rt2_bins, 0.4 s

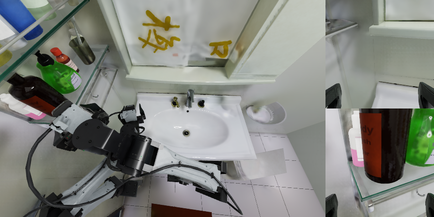R 207 163 530, 61 79 -5, 79 -61 1, 87. L 355 37 316, 100 2 -2, 2 -100 -2, 79. Camera 20 -94 828, 50 -5 -86, -16 -99 -4

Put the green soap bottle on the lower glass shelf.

0 123 121 127 128 128 128 29 128 128 128 128 128 128 48
